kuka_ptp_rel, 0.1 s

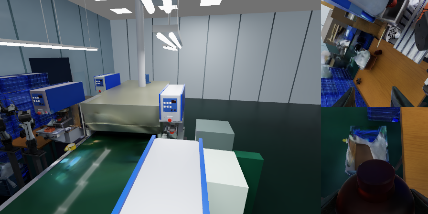R joints 46 92 46 -6 -36 -39, 184 177 247, -9 77 -64, 99 13 2, 69. L joints 51 48 79 -80 50 97, 190 188 519, 86 -16 -48, -49 -48 -73, 37. Camera -1129 -1723 1119, 93 19 -31, 20 -98 0

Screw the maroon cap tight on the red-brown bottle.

R: PTP_REL {A1 1.04, A2 2.37, A3 1.41, A4 2.51, A5 2.41, A6 1.86}
R: GRIP(55.3)
L: GRIP(36.1)
